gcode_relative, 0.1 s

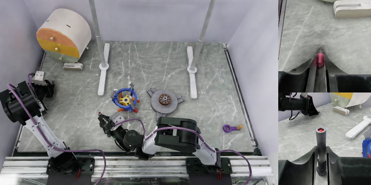R 188 175 111, 70 70 13, 71 -71 -1, 16. L 420 479 18, 96 -12 -27, -12 -99 1, 15. Camera -175 42 954, 51 -4 -86, -1 -100 4

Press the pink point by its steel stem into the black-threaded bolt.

T1 G91 G1 X0.0 Y0.0 Z0.0 A0.0 B0.0 C0.0 S0.0
T2 G91 G1 X0.3 Y0.8 Z12.4 A0.0 B0.0 C0.0 S0.0
